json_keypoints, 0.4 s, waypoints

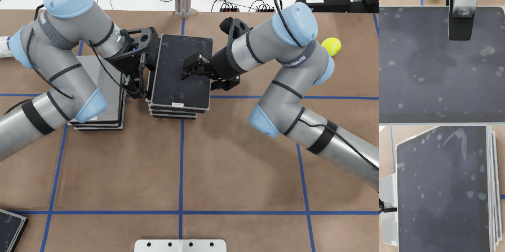R 543 -44 200, 7 57 -82, -9 -81 -58, 88. L 558 80 172, -5 -40 -92, -99 10 1, 88. Camera 195 -15 793, 35 -2 -94, -1 -100 2
{"right": {"points": [534.9, -113.1, 297.5, 547.7, -0.5, 230.7, 537.7, -87.8, 168.5]}, "left": {"points": [563.8, 127.3, 282.2, 504.8, 84.9, 172.6, 611.9, 74.2, 171.9]}}

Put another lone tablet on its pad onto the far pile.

{"right": {"points": [585.8, -81.6, 270.0, 595.2, 31.8, 204.1, 588.0, -55.0, 141.3]}, "left": {"points": [606.7, 150.2, 253.7, 548.8, 106.1, 144.2, 655.9, 96.8, 144.1]}}
